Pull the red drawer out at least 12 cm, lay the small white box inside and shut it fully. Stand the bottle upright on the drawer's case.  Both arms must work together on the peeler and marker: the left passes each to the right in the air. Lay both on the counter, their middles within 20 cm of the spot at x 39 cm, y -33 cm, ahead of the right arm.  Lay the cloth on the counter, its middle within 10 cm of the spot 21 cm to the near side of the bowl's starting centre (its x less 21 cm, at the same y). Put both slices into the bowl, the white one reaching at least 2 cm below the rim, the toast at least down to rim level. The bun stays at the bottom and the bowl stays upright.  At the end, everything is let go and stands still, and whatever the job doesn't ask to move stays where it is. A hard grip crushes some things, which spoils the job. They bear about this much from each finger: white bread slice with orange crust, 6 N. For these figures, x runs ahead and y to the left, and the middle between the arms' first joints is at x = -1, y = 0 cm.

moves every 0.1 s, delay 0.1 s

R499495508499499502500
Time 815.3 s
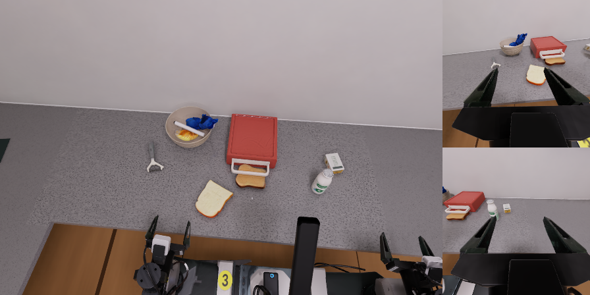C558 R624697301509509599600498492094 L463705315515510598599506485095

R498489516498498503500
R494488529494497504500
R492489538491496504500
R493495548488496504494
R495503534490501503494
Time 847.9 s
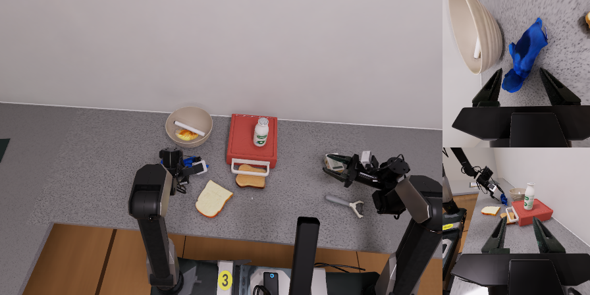C558 R586702362409504540541501591051 L463736378511574567525563426078

L496476474502499499500
L496480477500494495500
L497482484499489492500
L497482500498483487492
L497481512497478483492
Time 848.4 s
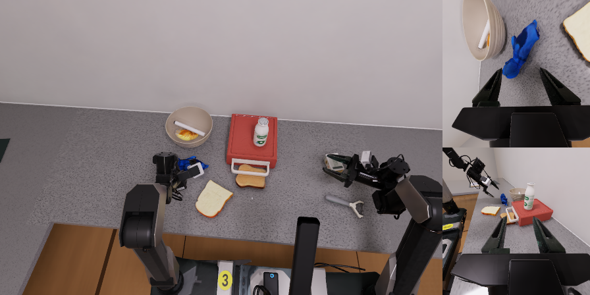C558 R586702362409504540541501591051 L461727368510574566539558429076

L497476530497472479488
L498477538496469476491
L498480543496468476488
L499483542496467476492
L500488542496467476488
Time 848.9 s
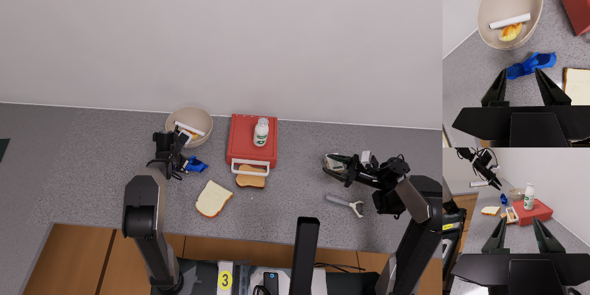C558 R586702362409504540541501591051 L459717385505577564593520468056

L501492542497467476492
L501499541497467477488
L501503540497467477492
L502508540497466477492
L501511540498466478500
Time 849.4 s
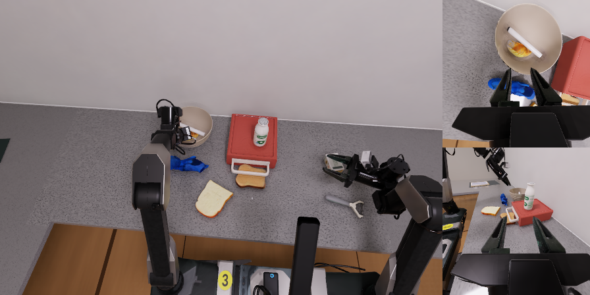C558 R586702362409504540541501591051 L459716404500580560592476531039

L502517539499467479500
L502520538499467480500
L503521533499473483500
L503520529499479487500
L502517520500486491500
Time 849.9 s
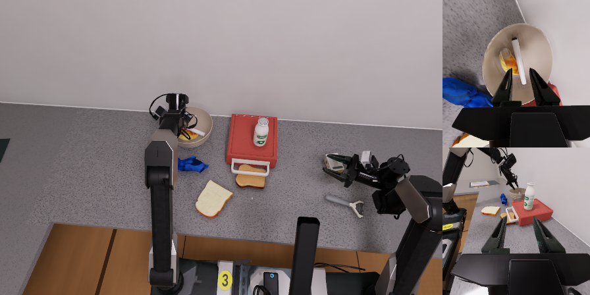C558 R586702362409504540541501591051 L459725420496582557550453572037

L502514515501492495500
L502507508500496498500
L501502504
L501498501
L501498500
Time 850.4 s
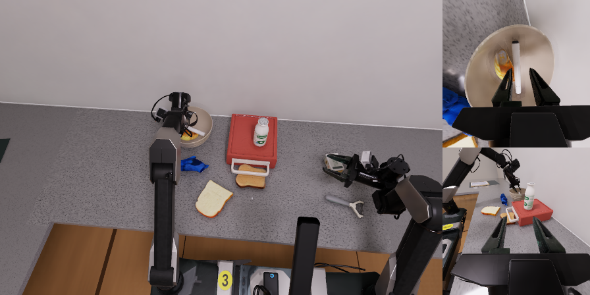C558 R586702362409504540541501591051 L459730424495583556543451576037

L501498500
L501497501
L501497501
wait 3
L501505501
L502510503
L504518506500499500500
